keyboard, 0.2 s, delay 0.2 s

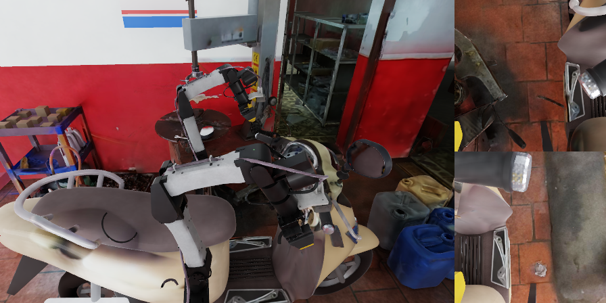R 193 520 459, 52 85 4, 5 2 -100, 90. L 119 511 1148, 48 88 5, 5 3 -100, 94. Camera 817, 0 53 85, 100 0 0

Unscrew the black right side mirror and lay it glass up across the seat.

R> d10 r11 w22 i5 e5 l8 x16 L> d4 s16 i4 e8 j1 x7
